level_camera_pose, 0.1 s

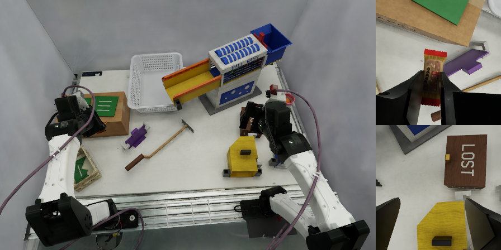R 241 716 445, -6 54 84, 98 20 -5, 84. L -351 746 438, -4 75 66, 89 -27 36, 21. Camera 932, -1 86 51, 100 1 0
R560679361494554584598520495084 L412686359496575566589473536021

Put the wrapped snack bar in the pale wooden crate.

L404688353482575563582476552016
